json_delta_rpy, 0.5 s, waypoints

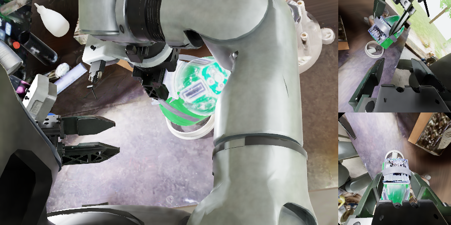R 275 5 132, 1 12 -99, 97 -22 -2, 51. L 192 82 147, 11 -89 -45, -78 -36 52, 61. Camera -27 -202 705, 38 31 -87, 0 -94 -34

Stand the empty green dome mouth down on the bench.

{"right": {"position": {"x": -8.4, "y": -39.3, "z": 3.1}, "rotation": {"roll": -14.6, "pitch": 4.5, "yaw": -2.6}, "grip": 0.12}, "left": {"position": {"x": 0.0, "y": -0.3, "z": 0.1}, "rotation": {"roll": 0.0, "pitch": 0.1, "yaw": 0.0}, "grip": 0.75}}
